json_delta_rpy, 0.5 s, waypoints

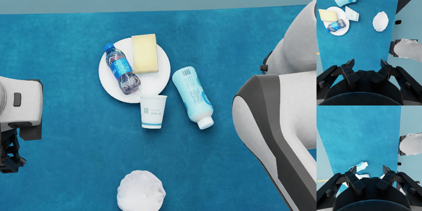R 349 -225 293, 1 1 -100, -99 16 -1, 85. L 326 247 303, -3 0 -100, -100 2 3, 85. Camera 130 8 995, 32 -3 -95, -10 -99 0

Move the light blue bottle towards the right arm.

{"right": {"position": {"x": 57.2, "y": 47.9, "z": -100.8}, "rotation": {"roll": 0.1, "pitch": 0.4, "yaw": -31.9}}}
